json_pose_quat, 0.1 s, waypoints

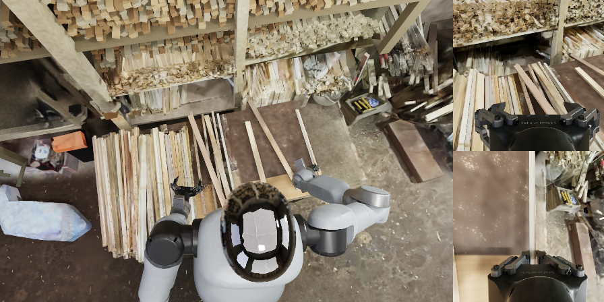R 385 -439 50, 43 -48 -77, 13 -81 57, 12. L 302 226 267, 82 -11 -57, -15 -99 -2, 102. Camera -37 49 1579, 33 0 -94, -5 -100 -1
{"right": {"position": [0.385, -0.439, 0.050], "rotation": [0.282, 0.931, 0.127, 0.195], "gripper": 0.012}, "left": {"position": [0.302, 0.226, 0.267], "rotation": [0.025, 0.883, -0.070, 0.464], "gripper": 0.102}}

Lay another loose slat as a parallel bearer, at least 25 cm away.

{"right": {"position": [0.375, -0.441, 0.032], "rotation": [0.321, 0.918, 0.134, 0.190], "gripper": 0.000}}
